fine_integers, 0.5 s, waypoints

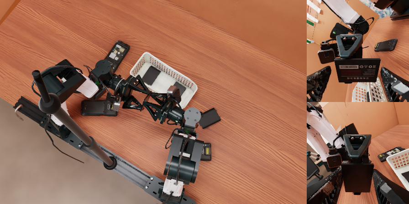R 255 -6 183, -1 100 0, 86 1 -50, 52. L 245 16 170, -2 -100 0, -48 1 -88, 92. Camera -54 -205 1394, 24 15 -96, 52 -85 0
25483,-575,18302,-14106,-8236,-8005,5155,24467,1623,16986,4751,-19362,19282,9193

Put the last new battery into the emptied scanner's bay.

25496,-573,18307,-14110,-8232,-8000,4500,24490,1714,16771,5136,-19346,19334,9186
